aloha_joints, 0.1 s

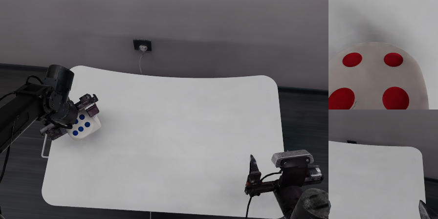R joints 12 30 13 -6 1 -1, 264 -255 196, 89 16 -43, 18 -98 0, 87. L joints -7 104 69 -42 3 -42, 363 247 95, 16 -9 -98, 56 -81 17, 73. Camera 80 -4 899, 39 1 -92, 6 -100 1
[-0.114, 1.818, 1.199, -0.732, 0.060, -0.729, 0.84, 0.206, 0.531, 0.220, -0.098, 0.013, -0.021, 1.00]

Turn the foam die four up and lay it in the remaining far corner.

[-0.140, 1.758, 1.023, -0.301, -0.054, -0.530, 0.39, 0.206, 0.531, 0.220, -0.098, 0.013, -0.021, 1.00]
